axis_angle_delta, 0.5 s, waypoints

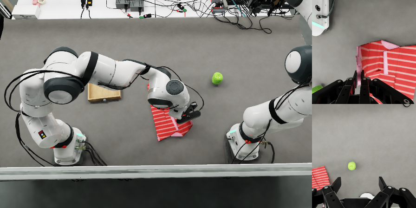R 520 -536 459, -10 0 -99, -10 -100 1, 88. L 99 -172 167, 3 -29 -96, -29 91 -28, 12. Camera -275 21 1187, 39 -2 -92, -2 -100 1

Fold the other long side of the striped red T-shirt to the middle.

left position: -1.8 14.3 -3.1; rotation: -0.99 -0.07 0.10 7.8; gripper: 0.0
